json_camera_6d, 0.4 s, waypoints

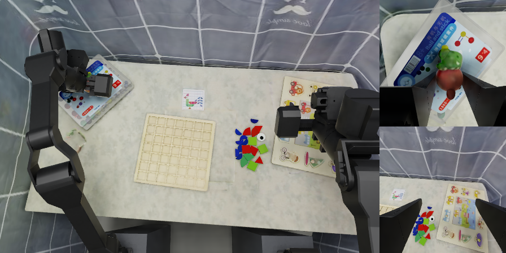R 268 -44 622, 4 -50 86, 100 -1 -5, 86. L -305 -116 862, 6 5 100, 99 11 -7, 34. Camera 851, -3 -30 -95
{"right": {"position": [0.268, -0.044, 0.622], "rotation": [-0.035, -0.865, -0.501, 0.999, -0.013, -0.048], "gripper": 0.086}, "left": {"position": [-0.305, -0.116, 0.862], "rotation": [0.118, -0.992, 0.043, 0.991, 0.115, -0.070], "gripper": 0.034}}

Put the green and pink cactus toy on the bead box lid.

{"right": {"position": [0.268, -0.044, 0.622], "rotation": [-0.035, -0.865, -0.501, 0.999, -0.013, -0.048], "gripper": 0.086}, "left": {"position": [-0.305, -0.114, 0.868], "rotation": [0.110, -0.993, 0.039, 0.992, 0.107, -0.067], "gripper": 0.061}}
